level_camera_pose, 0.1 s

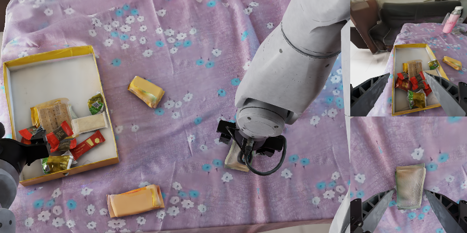R 162 808 251, 0 100 0, -94 0 33, 65. L -306 667 236, -14 67 73, 99 2 16, 76. Camera 825, 0 93 38, 100 0 0
R540702313500600500406500533065 L424667309486567573599502516076

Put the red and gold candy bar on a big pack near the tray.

R541699313500600500405500532065 L428668310492573568600507504066
